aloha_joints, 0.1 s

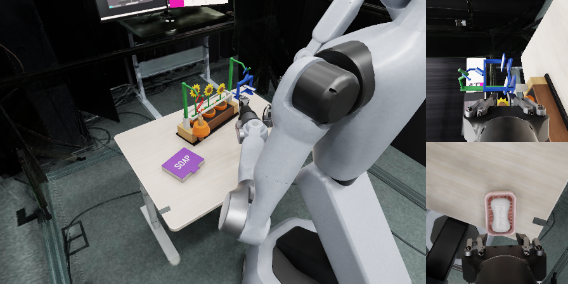R joints -125 -62 55 120 154 -26 29, 264 -191 102, -16 -7 -98, 39 -92 0, 61. L joints 62 -66 11 -104 71 15 3, 507 -36 180, 86 -48 -14, -14 4 -99, 21. Camera -252 611 825, 62 -41 -67, -56 -83 -1
[1.079, -1.146, 0.185, -1.816, 1.238, 0.265, 0.049, 0.24, -2.188, -1.090, 0.964, 2.093, 2.693, -0.460, 0.498, 0.68]

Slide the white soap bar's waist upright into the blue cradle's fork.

[1.074, -1.053, 0.141, -1.824, 1.150, 0.153, 0.066, 0.25, -2.188, -1.090, 0.964, 2.093, 2.693, -0.460, 0.498, 0.69]
